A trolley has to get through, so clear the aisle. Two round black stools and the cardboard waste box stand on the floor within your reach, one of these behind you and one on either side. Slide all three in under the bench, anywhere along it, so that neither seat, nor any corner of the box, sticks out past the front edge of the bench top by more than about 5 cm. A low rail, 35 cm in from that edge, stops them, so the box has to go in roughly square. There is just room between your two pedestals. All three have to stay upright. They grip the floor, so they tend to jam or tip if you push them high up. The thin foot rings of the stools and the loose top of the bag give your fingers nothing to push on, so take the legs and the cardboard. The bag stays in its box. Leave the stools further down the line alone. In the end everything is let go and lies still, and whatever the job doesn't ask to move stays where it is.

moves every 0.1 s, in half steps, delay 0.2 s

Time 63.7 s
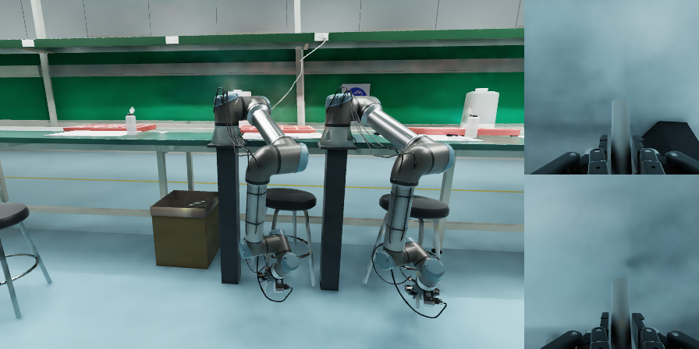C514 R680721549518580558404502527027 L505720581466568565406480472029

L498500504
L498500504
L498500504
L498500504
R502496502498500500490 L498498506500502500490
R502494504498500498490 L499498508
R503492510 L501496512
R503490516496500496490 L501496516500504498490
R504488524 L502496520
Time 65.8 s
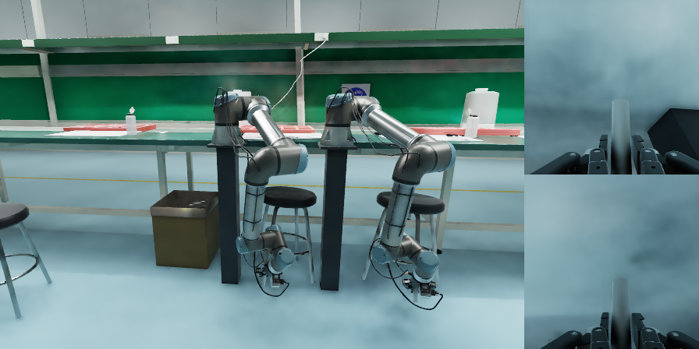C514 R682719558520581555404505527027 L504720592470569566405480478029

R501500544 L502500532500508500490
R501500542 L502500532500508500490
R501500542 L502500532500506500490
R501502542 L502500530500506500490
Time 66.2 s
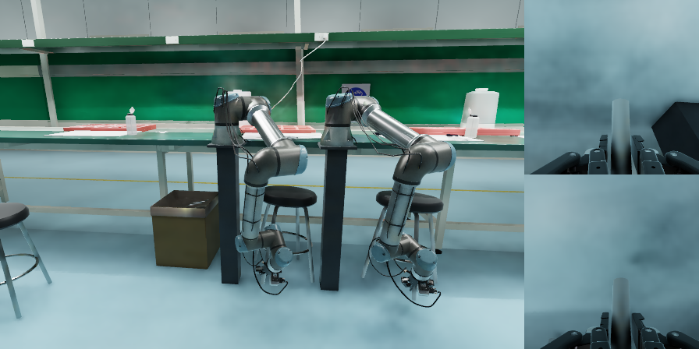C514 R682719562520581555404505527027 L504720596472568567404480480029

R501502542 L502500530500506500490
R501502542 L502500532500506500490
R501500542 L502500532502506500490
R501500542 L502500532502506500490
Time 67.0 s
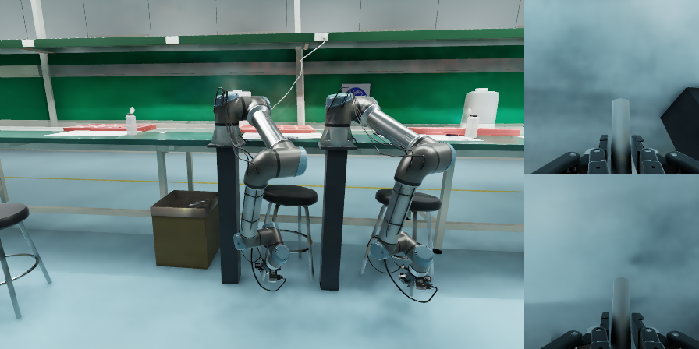C514 R683719569520581555404505527027 L504720603475568569403480485029

R501500542 L504500532500506500490
R501500542 L506500532500506498490
R501500542 L506500532500506498490
R501500542 L506500532502506498490
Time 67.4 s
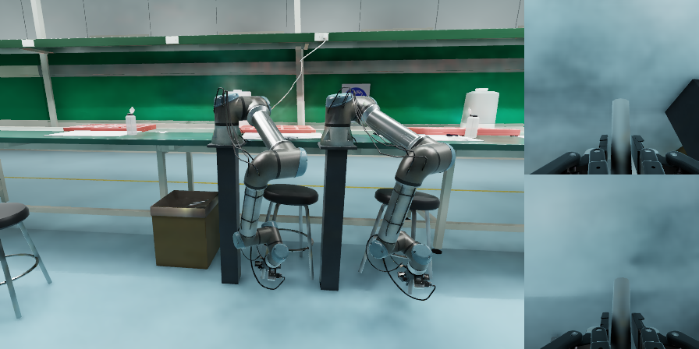C514 R683719573520581555404505527027 L504720607477568570403480487028

R501500542 L506500532
R501500542 L508500531502506500490
R501500542 L508500531
R501500542 L508500531500506500490
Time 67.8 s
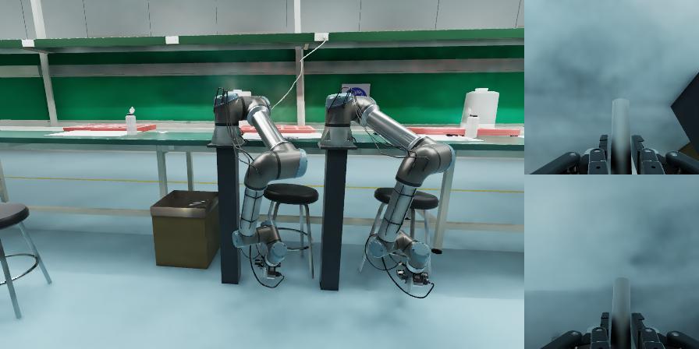C514 R683719577520581555404505527027 L505720611479568570402481490028

R499500542 L508500529
R499500542500500500490 L510500529500506500490
R499500542 L510500529
R499500542 L510500531
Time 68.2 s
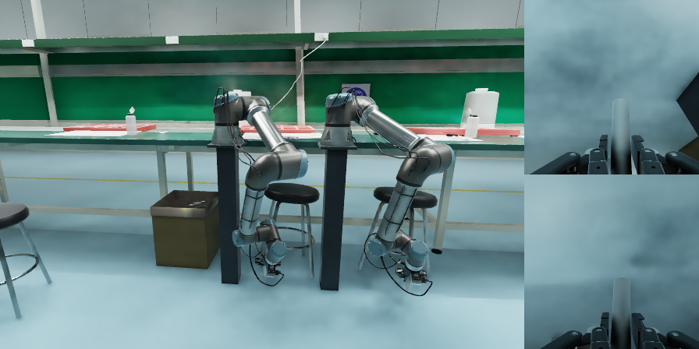C514 R684719581520581555404505527027 L506720615481568571402481492028

R499500542 L512500531502504500490
R499500542 L512500531
R501500542 L512500531502504500490
R501500542 L512500529500506500490
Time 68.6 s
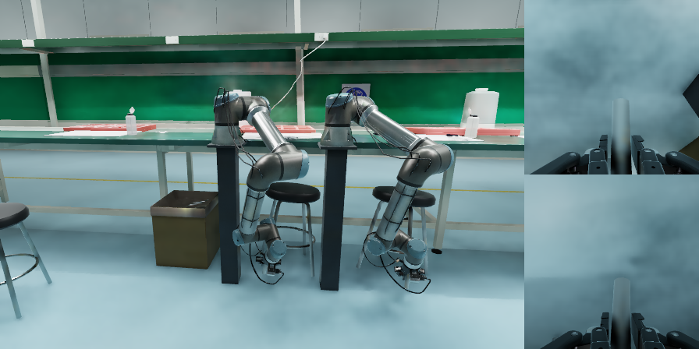C514 R684719584520582554404505527027 L507720618482567572402481493028

R501500542 L512500529
R499500542 L512500529
R499500542 L514500529500504500490
R499500542 L514500529
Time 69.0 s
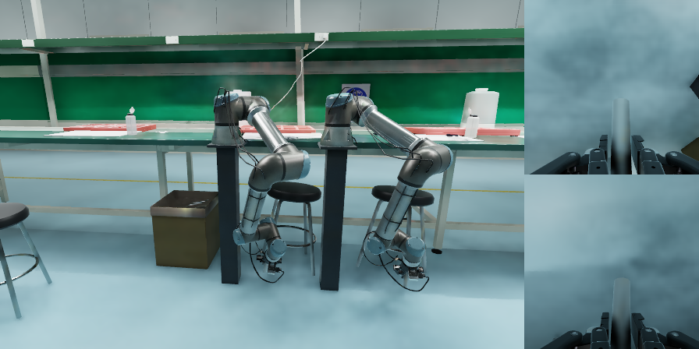C514 R684719588520582554404505527027 L508720622483567572402480495028

R499500542 L514500529502504500490
R499500542 L516500529
R499500540 L516500529502504500490
R499500540 L516500529
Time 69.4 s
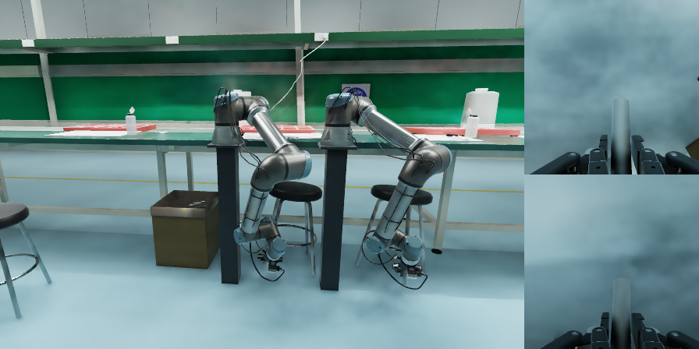C514 R685719592520582554404505527027 L509720626484567572402480496028

R499500540 L518500527500504500490
R499500542 L518500527
R499500542 L518500527500504498490
R499500542 L518500527
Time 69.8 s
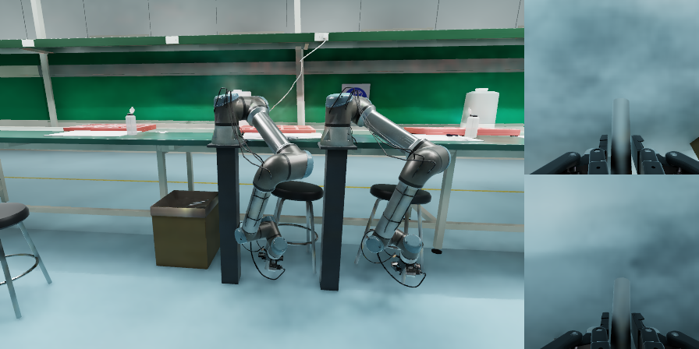C514 R685720595520582554404506527027 L511720629485566573402480497028

R499500542 L518500529500504498490
R499500540 L518500529
R499500540 L518500527502504500490
R499500540 L518500527
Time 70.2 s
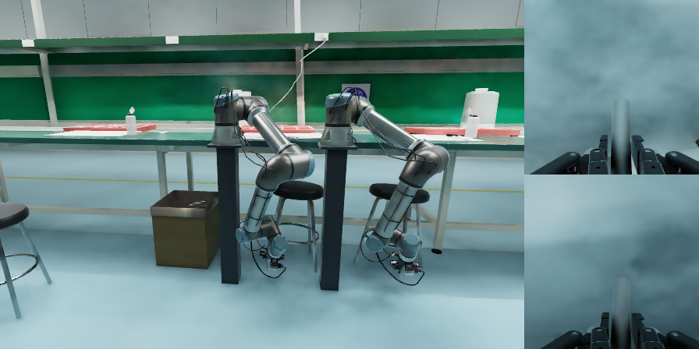C514 R685720599520582554404506527027 L513720632486567573402481499028

R499500540 L520500527
R500500532 L517502519
R500500532504498500490 L517502517
R500502530 L515504517500502498490
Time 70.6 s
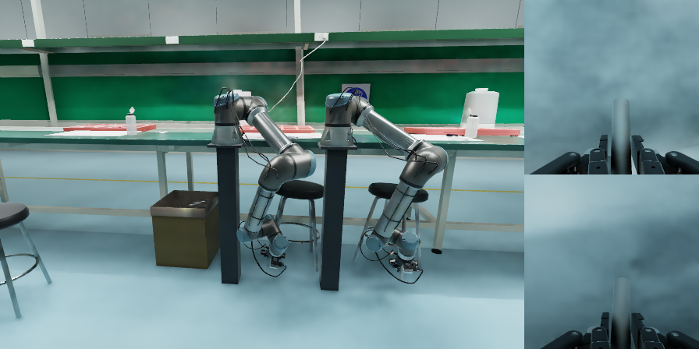C514 R686720604520582554404505527027 L515719636487566574402480500028

R500504526 L513504513
R498508524 L513508511502502498490
R498510522506500500490 L513510509
R498512520 L513510507502502498490
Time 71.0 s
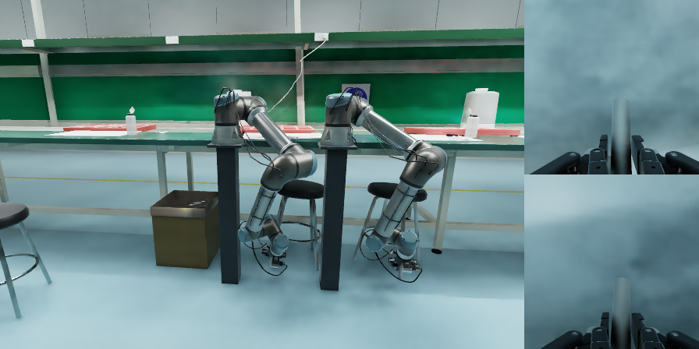C514 R686720606520581555404505526027 L516720638487566574402480500028

R497512516506500500490 L511510507
R499512514506500500490 L508512505502502496490
R497514512506500500490 L506512504
R497514512506500500490 L506512502
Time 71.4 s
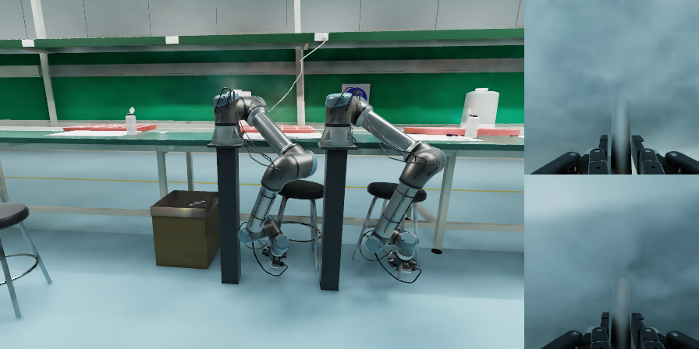C514 R686721608520580556404505526027 L517721640488565575402481501028

R497512510506500500490 L506510500
R497510510 L506508500502500498490
R497508508 L506508500
R497508508506500502490 L506508500502500498490
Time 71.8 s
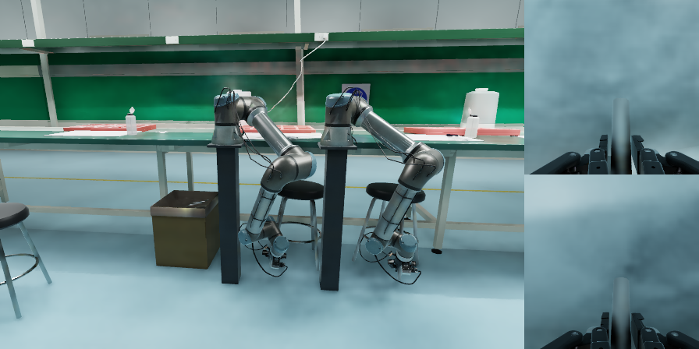C514 R686723609520579557404505526027 L517722640489565575402482501028

R497508508 L506508498
R497508508 L504508498502502496490
R497508508 L504508498
R497508508 L504506498
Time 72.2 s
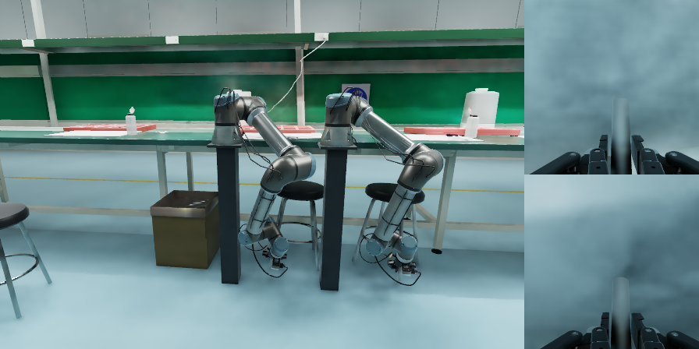C514 R686724609520579558404505526027 L517723640489564576402482501028

R497508508504500500490 L506506498
R496508506 L506506496502500498490
R496508506506500500490 L506508496
R496508506 L506508496
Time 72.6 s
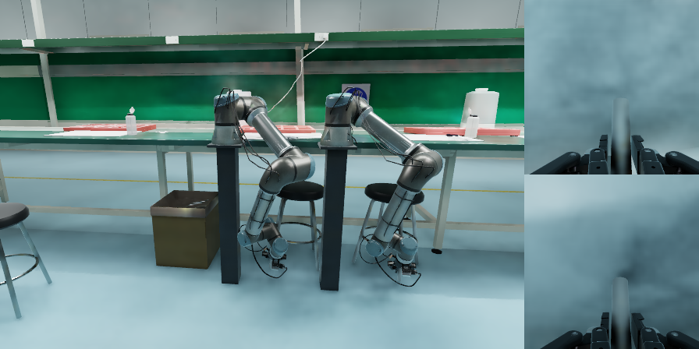C514 R686725609520578559404504526027 L517723641490564576401483501028

R496508506 L506508496
R496506506 L504506496
R496504506 L504504498
R496502506 L504502498
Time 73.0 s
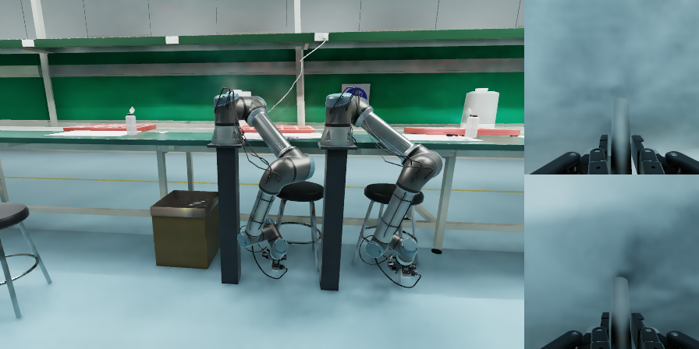C514 R686726609520577560404504526027 L517724641490564577401484501028

R496502506 L504502498
R498500506 L504502498
R498500506 L504500498
R498500506
R498500506
R498500506
R496500506
R496500506 L500506498
R496502506 L500514498
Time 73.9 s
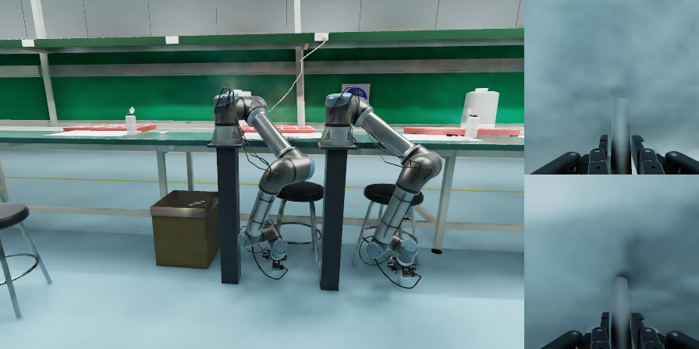C514 R686726609520577561404504526027 L518725640491563577401484501028

R496504506502502500540 L500516498500500498540
R496504506502502500540 L498516500500500498540
R496504506502502500540 L496512502502500500540
R498502506502500500540 L496508502502500500540
R496500502502500500540 L496502496500500500540
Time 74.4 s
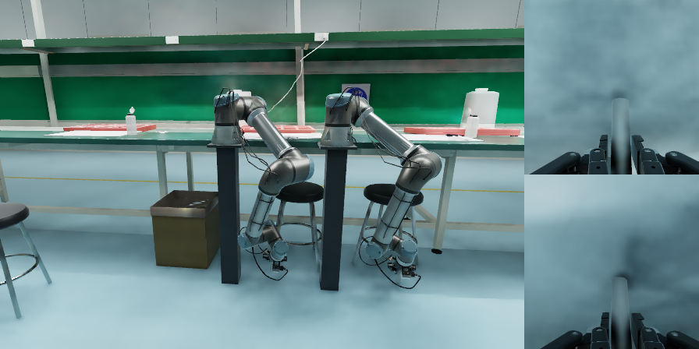C514 R686727609520577561404504526027 L518726640491564576401485501028

R496496494500500500540 L497498492500500500537
R493490485500500500529 L497490482500500500523
R492484475500500500521 L496486474500500500520
R492480469500500500521 L496482468500500500515
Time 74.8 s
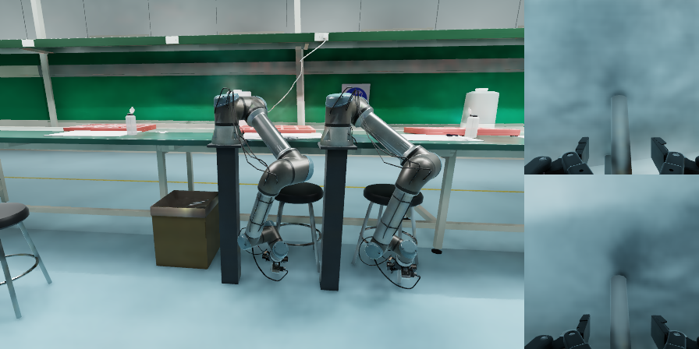C514 R686727609520577561404504527067 L518727640492563577401485501068

R492482469500500502513 L496484470
R492484471 L496484472
R492484473 L496486472
R492486473 L496486474
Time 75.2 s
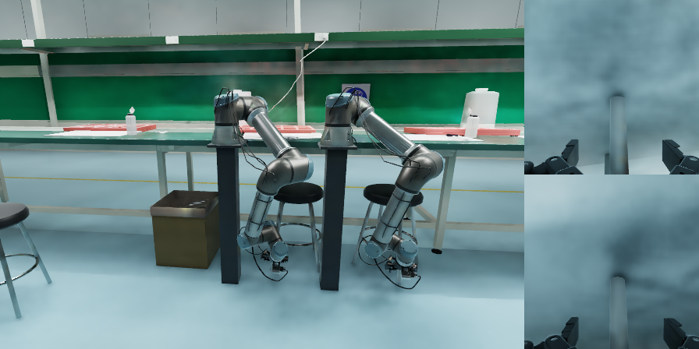C514 R685725606521576561404504527088 L518725636492563577401485502088

R492486475 L496486474
R494486474 L496486476
R494488476 L496488478
R494488478 L496490480
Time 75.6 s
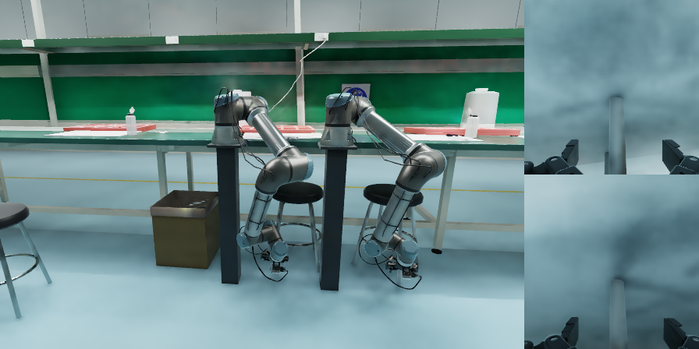C514 R684723603520576561404504527088 L518723633492563577401485502088

R494490480 L497490482
R495492484 L497492486
R495492486 L497492488
R495492488 L497494490
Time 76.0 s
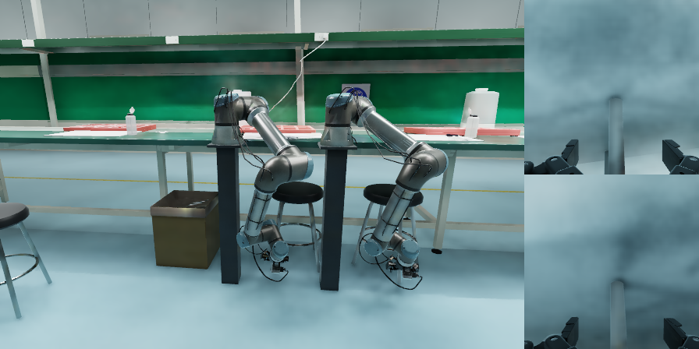C514 R684722601520576561404504527088 L518722631492563577401485502088

R497494488 L495494490
R497494488 L495494490
R497494488 L495494490
R497494488 L497496490
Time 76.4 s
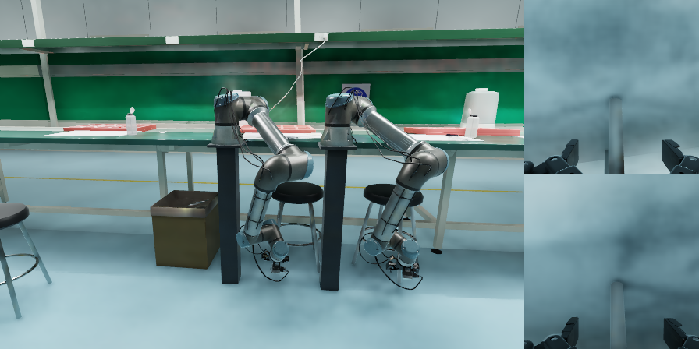C514 R683721600520576561404504527088 L518721630492563577401485502088

R497494490 L497496490
R497494490 L497496492
R497494490 L497496492
R497496490 L495496492
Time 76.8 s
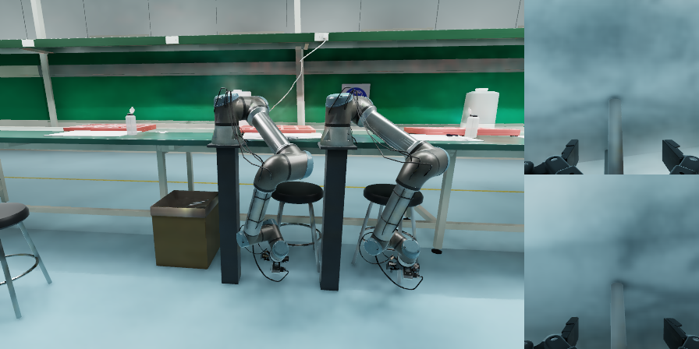C514 R683720599520576561404504527088 L518720628492563577401485502088

R497496490 L495496492
R497496490 L495496492
R497496490 L495496492
R497494490 L497496492
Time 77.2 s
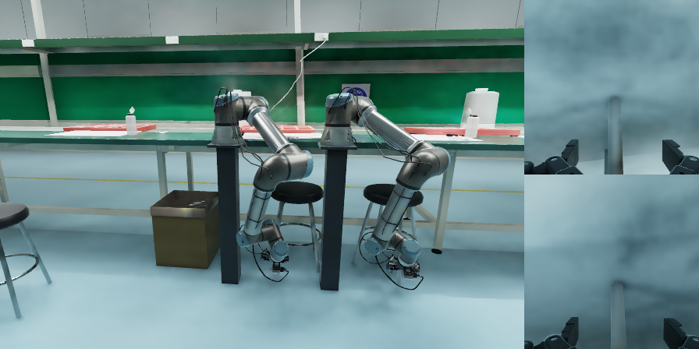C514 R683720598520576561404504527088 L518720628492563577401485502088

R495494490 L497496492
R497496492 L498496494
R498496494 L498498496
R498498496 L496498498
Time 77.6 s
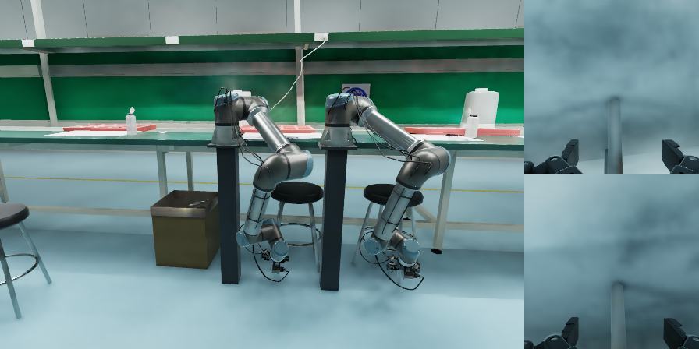C514 R682719597520576561404504527088 L518719627492563577401485502088

L496500498
L496500498
hold
hold
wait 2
